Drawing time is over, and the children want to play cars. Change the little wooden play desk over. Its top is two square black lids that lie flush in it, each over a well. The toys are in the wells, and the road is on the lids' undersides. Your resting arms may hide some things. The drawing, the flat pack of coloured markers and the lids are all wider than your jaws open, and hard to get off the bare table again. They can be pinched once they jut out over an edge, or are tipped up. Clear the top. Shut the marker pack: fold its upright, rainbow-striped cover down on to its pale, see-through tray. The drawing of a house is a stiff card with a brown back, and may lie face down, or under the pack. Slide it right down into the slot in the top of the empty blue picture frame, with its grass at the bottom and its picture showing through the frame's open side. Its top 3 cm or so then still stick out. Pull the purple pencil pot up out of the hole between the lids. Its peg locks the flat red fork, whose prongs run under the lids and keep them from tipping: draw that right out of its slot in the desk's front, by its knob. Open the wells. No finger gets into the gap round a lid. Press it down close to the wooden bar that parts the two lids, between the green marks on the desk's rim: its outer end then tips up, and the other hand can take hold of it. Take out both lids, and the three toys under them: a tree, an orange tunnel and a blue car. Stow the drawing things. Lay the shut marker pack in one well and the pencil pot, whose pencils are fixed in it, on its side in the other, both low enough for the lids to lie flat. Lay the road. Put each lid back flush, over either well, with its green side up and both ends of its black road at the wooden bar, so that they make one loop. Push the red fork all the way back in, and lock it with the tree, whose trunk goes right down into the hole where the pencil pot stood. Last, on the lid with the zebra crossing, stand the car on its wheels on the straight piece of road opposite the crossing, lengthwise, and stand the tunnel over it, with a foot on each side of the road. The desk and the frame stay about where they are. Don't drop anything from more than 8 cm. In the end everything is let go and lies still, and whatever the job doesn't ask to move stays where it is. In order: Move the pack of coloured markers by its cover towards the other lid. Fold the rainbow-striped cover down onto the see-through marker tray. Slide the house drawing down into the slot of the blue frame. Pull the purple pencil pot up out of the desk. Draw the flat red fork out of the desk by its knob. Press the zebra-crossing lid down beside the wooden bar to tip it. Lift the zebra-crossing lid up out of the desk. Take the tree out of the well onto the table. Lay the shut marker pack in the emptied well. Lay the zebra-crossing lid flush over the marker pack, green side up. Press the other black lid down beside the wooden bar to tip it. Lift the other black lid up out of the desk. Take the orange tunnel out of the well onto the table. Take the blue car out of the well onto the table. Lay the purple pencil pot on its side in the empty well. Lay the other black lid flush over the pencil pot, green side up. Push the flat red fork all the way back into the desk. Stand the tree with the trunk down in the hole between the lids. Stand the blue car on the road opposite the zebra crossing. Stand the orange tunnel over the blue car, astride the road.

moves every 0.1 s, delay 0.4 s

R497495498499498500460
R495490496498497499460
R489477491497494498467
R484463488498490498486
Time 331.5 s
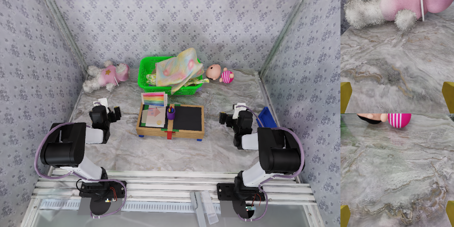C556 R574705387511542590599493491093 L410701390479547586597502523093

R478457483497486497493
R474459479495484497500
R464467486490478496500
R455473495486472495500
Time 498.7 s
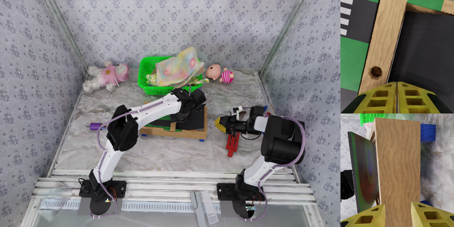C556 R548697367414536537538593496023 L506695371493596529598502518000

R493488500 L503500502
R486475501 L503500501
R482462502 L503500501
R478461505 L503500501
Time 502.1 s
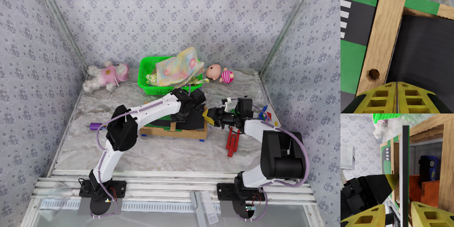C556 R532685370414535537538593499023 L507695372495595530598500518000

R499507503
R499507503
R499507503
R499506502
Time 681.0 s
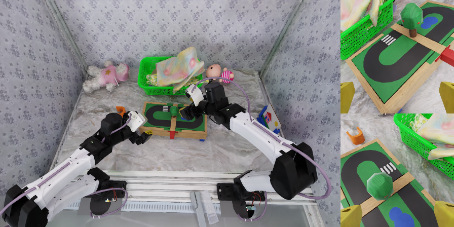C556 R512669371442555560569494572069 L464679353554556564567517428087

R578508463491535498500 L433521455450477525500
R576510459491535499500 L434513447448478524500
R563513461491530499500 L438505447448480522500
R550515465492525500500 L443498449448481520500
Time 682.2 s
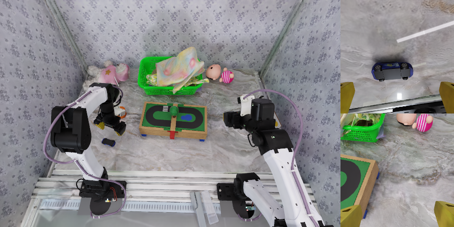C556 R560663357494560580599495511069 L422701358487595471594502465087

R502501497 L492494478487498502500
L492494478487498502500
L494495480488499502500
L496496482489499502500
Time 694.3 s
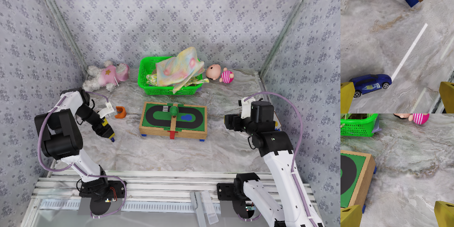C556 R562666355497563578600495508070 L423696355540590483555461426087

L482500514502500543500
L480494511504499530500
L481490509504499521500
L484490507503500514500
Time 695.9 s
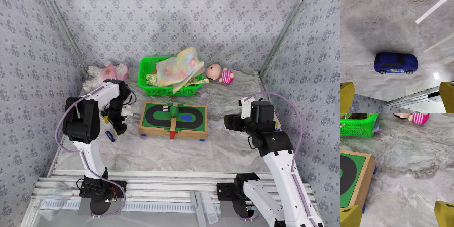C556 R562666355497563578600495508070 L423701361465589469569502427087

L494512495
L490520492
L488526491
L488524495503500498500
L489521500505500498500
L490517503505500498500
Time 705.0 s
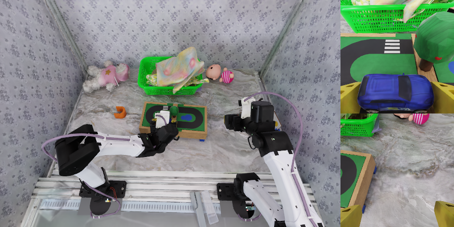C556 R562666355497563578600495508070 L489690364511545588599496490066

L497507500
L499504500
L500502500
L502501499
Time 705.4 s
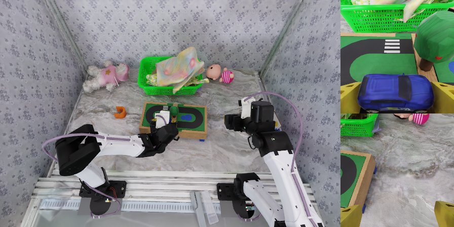C556 R562666355497563578600495508070 L489690364510546588599496490066

L502501499
hold
hold
hold
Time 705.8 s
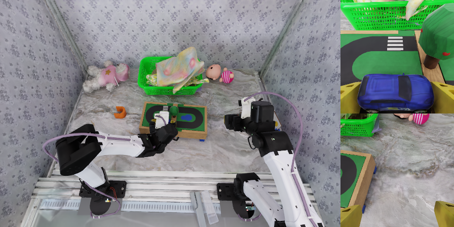C556 R562666355497563578600495508070 L488692364509546588600498491066

hold
hold
hold
L500500500500500500517
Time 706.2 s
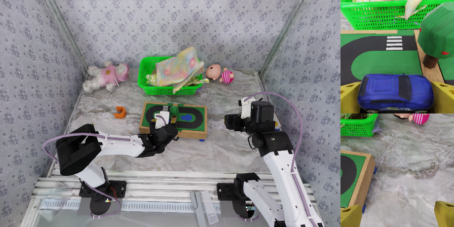C556 R562666355497563578600495508070 L488692364510546588599498490066

L500500500500500500517
L500500500500499500516
hold
hold
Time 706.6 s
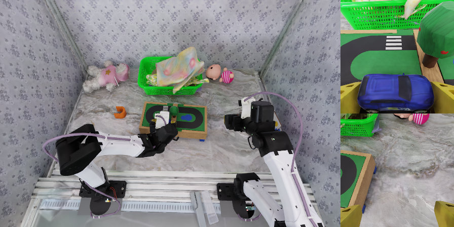C556 R562666355497563578600495508070 L488692364510547588599498490067

hold
hold
hold
L499497498
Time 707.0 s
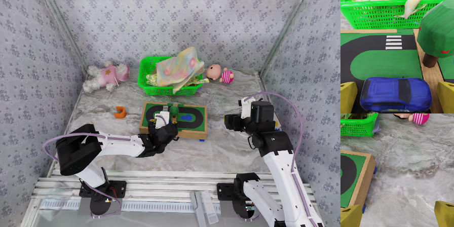C556 R562666355497563578600495508070 L488692364510547588599498490082

L499496496
L498490491
L498483486
L498469481
L497455478
L495441486502499501500
L492437492501499506500
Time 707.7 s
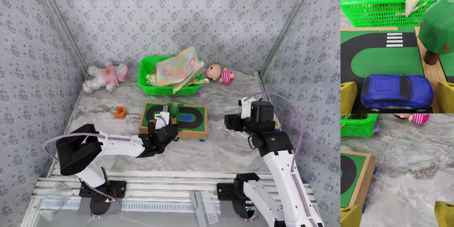C556 R562666355497563578600495508070 L488693363509548587599499490082

L486436504498500516500
L481439510495502524500
L473455517491505533500
L466473523487507540500
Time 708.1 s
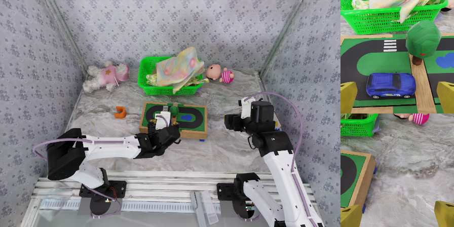C556 R562666355497563578600495508070 L489681358511548587599498488082

L463501525480512547500
L465519526475516551500
L463527525471520551500
L462524523469522548500
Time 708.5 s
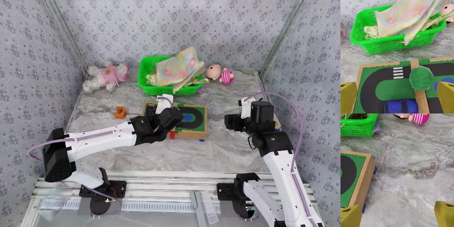C556 R562666355497563578600495508070 L488660364504549587598512488082

L460520521467524543500
L459518519465526539500
L456520514462527535500
L454521510460528532500
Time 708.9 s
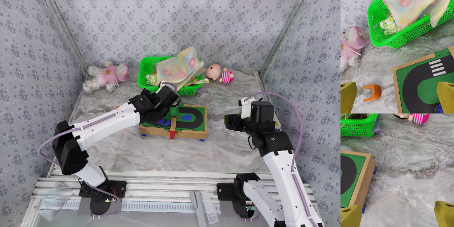C556 R562666355497563578600495508070 L478663376485563576582551474082

L453522505459530527500
L452521501458531522500
L451520496457532517500
L452519493457532513500
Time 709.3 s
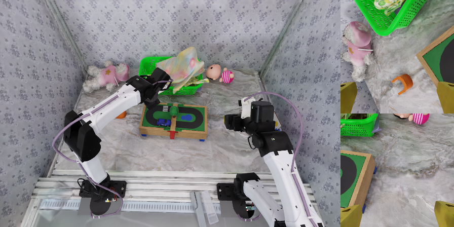C556 R562666355497563578600495508070 L465667388472575559553564444082

L457528489459531508500
L462537485461529504500
L470553482465526501500
L477562483470523498500
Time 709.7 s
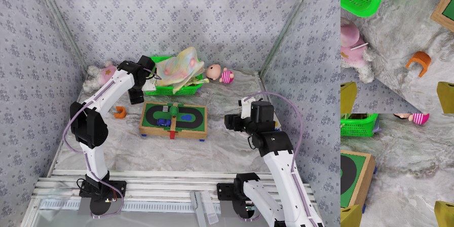C556 R562666355497563578600495508070 L448672395465585539524548416082

L486558482477518496500
L492550487483514495500
L499530493490510495500
L502516496494507496500
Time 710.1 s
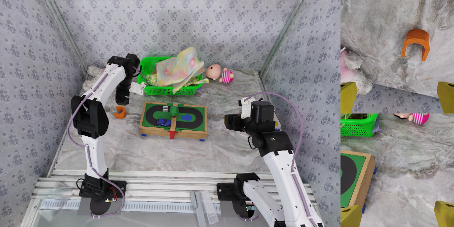C556 R562666355497563578600495508070 L434682396464592518501520402082

L503509495495504496500
L502508492495503497500
L502508490494502497500
L501508490494502497500
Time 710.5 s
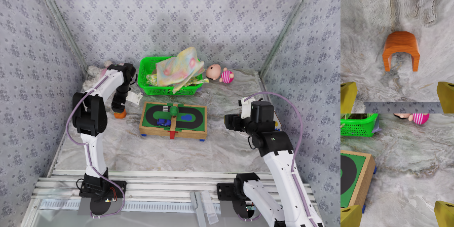C556 R562666355497563578600495508070 L430694393466594509490506401082

L501506491494501498500
L500505492495501499500
L500504493496500500500
L499502493497500500500
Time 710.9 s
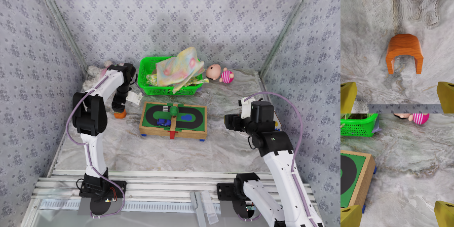C556 R562666355497563578600495508070 L430695394468594510488506401082

L499501494
L499500495
L499499498
hold
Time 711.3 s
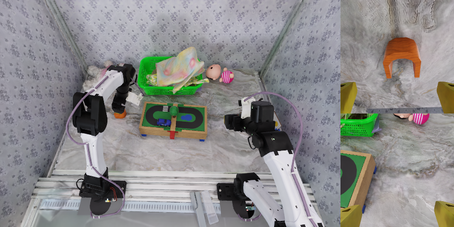C556 R562666355497563578600495508070 L431696393469595508487504401082

hold
hold
hold
L499499500500500500495
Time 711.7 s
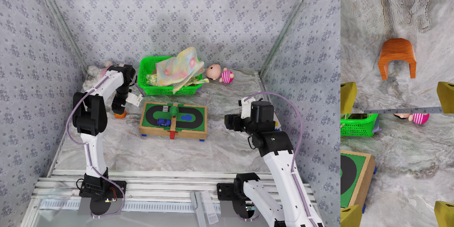C556 R562666355497563578600495508070 L430697392469595506487502401082

L499499500500500500495
hold
hold
hold
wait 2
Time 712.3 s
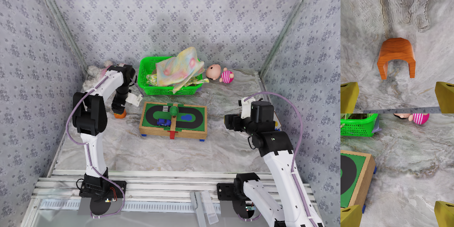C556 R562666355497563578600495508070 L430697392469595506487502401078

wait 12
L499505501501497500500
L498512502501495500500
L495521502501494500500
L494527503501493500500
L494528506502492500500
L496526509503494500500
L497523509503495500500
L498521507503496499500
L498519507503496499500
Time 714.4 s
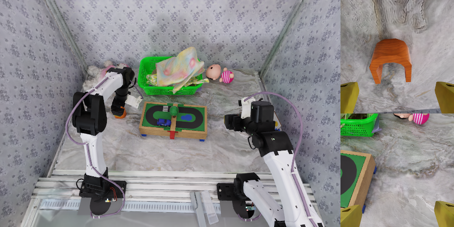C556 R562666355497563578600495508070 L428700390468595503489499401078

L498517506503497499500
L498517507503497500500
L498518506502497500500
L499517506502498500500
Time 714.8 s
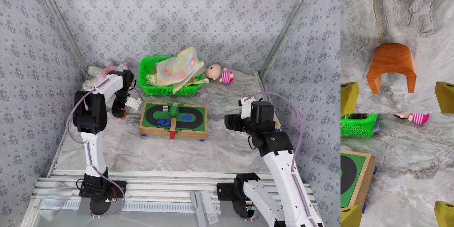C556 R562666355497563578600495508070 L427705391468595502491499400078

L499515505502498500500
L499512504502498500500
L500510505502498500500
L500509505
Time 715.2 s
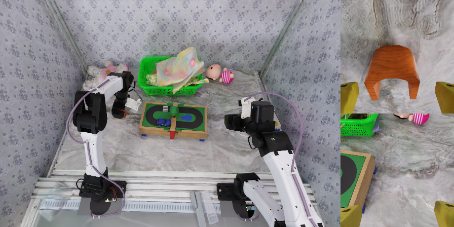C556 R562666355497563578600495508070 L427708392468595503492500400078

L500509504
L500508503
L500505502
L500502502
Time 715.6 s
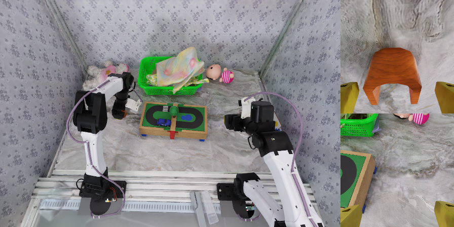C556 R562666355497563578600495508070 L427709392468595503492501400078

hold
hold
hold
L500500499500500500460
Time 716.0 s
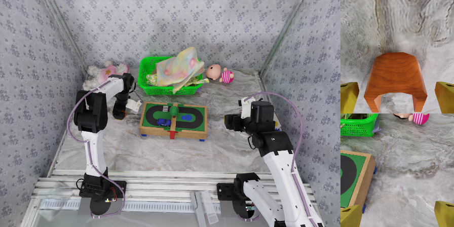C556 R562666355497563578600495508070 L427711393469595504493501400078

L500500499500500500460
L500500499500500500460
L500500499500500500460
L500499499500500500460
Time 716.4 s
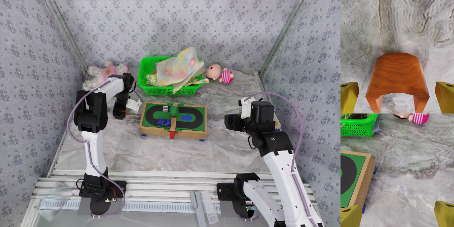C556 R562666355497563578600495508070 L427711393469595504494502400069

L500499499500500500460
L500500499
L500500499
hold
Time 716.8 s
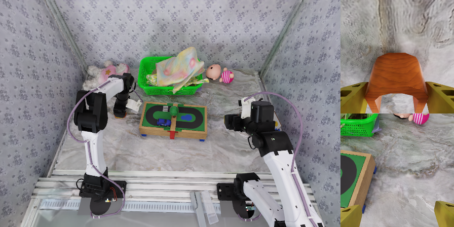C556 R562666355497563578600495508070 L427711393469595504494502400055

hold
L499496499
L499492499
L499477499
L499462499
L509449499501499494490
L520440500504498488490
L541442497507496476490
L560443493509494466490
L572439491510494458490
L579436491510495455490
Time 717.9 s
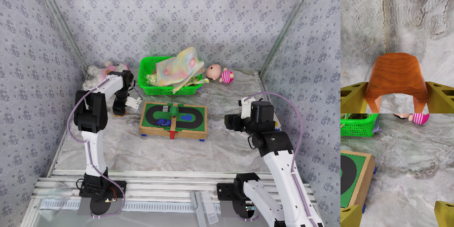C556 R562666355497563578600495508070 L427706394470595503495502400055

L583434488509498453490
L584434486507500453490
L583444482506503451490
L582453481505505449490
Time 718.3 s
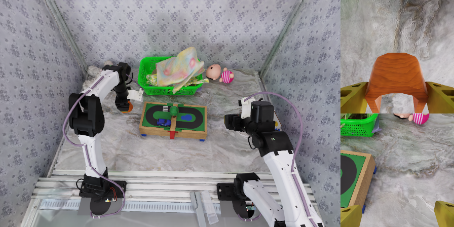C556 R562666355497563578600495508070 L439694392498600507504507400056

L579462473504508447490
L577462471505511444490
L568458462505515444490
L560452456506518444490
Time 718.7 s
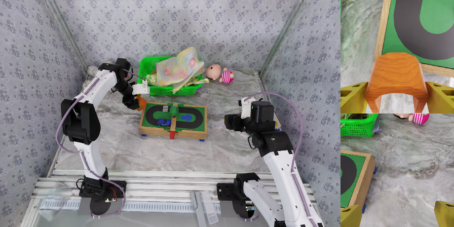C556 R562666355497563578600495508070 L458683386538592509511505401056

L546459461507517454490
L535463469509515462490
L524468485511512473490
L517473494512509481490
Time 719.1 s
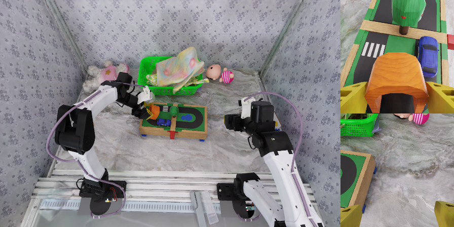C556 R562666355497563578600495508070 L474684373575566500507492401056

L513471500512507487490
L511475499510506490490
L509477498508505492490
L509478497507505493490
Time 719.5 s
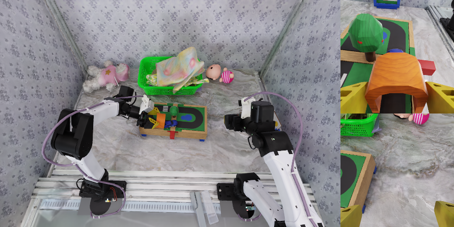C556 R562666355497563578600495508070 L480685364591541492497488401056

L508480496506505493490
L508480496506505494490
L507482497505504495490
L505484498505503496490
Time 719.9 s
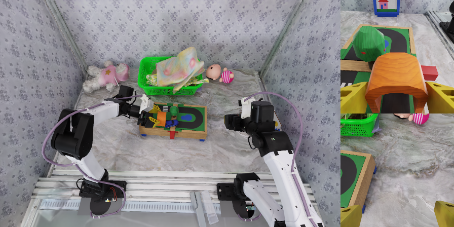C556 R562666355497563578600495508070 L481683365592538493495493400056

L503487500505502497490
L501490502504501498490
L501494503
L501497503
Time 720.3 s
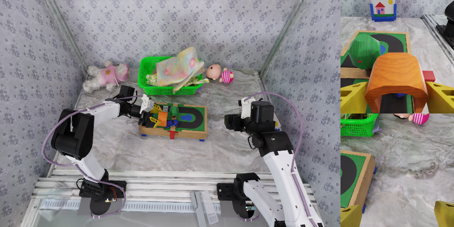C556 R562666355497563578600495508070 L482681363593534490491494401056

L500498502
hold
hold
hold
